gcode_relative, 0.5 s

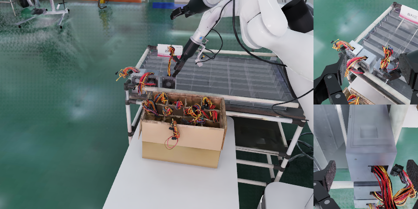R 596 -299 299, 46 7 -88, -11 99 2, 92. L 546 -100 699, 58 -64 -51, -74 -67 0, 70. Camera 340 1029 1028, 21 -79 -58, -96 -26 0

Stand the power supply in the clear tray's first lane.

T1 G91 G1 X-23.3 Y-42.4 Z50.7 A0.0 B0.0 C0.0 S92.1
T2 G91 G1 X0.0 Y0.0 Z0.0 A0.0 B0.0 C0.0 S70.1
